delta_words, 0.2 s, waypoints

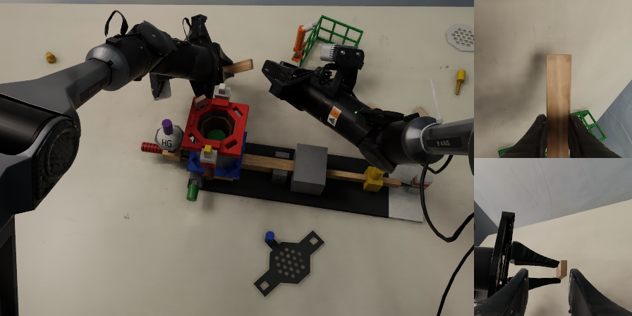R 73 570 448, -64 21 74, 68 61 41, 33. L -15 638 499, 53 73 43, -10 -45 89, 17. Camera 705, 1 90 44, 100 -1 0

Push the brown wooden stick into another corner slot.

R left 1 down 21 near 2 tipaway 1 close 1 L right 6 up 11 away 2 tipaway 1 tipright 2 close 17
